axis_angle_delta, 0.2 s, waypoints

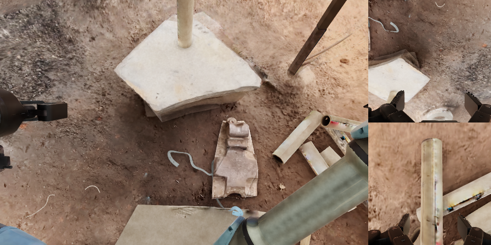R 580 -704 -27, 1 16 -99, -100 5 0, 72. L 376 288 432, 50 0 -87, 2 100 1, 88. Camera 150 1 907, 38 0 -92, 2 -100 0

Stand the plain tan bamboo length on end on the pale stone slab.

right position: -0.1 0.0 -5.9; rotation: -1.00 0.03 0.05 9.0; gripper: 7.2
